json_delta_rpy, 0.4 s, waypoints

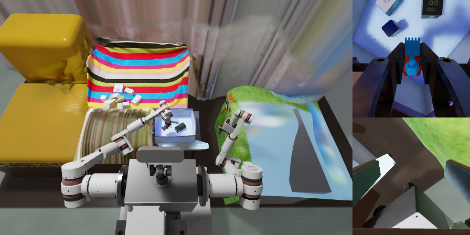R 394 -399 91, 0 0 -100, -67 -74 0, 78. L 544 2 11, 11 -7 -99, -82 -57 -5, 19. Camera -192 -36 1284, 53 -2 -85, 0 -100 2

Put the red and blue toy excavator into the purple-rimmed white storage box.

{"right": {"position": {"x": -0.1, "y": 0.0, "z": 0.0}, "rotation": {"roll": 0.1, "pitch": 0.0, "yaw": 0.0}}, "left": {"position": {"x": -0.9, "y": 0.0, "z": -57.8}, "rotation": {"roll": 0.4, "pitch": 0.2, "yaw": 0.2}, "grip": 0.00}}
